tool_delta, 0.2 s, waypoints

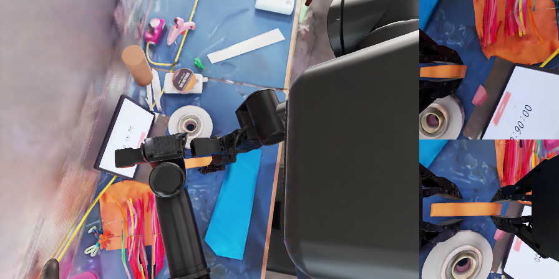R -29 901 159, -50 86 -8, -17 0 99, 46. L -117 868 143, -3 100 0, -14 0 99, 30. Camera 925, 0 97 25, 100 0 0

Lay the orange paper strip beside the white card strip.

R499500500500500500497 L500500500500500500497
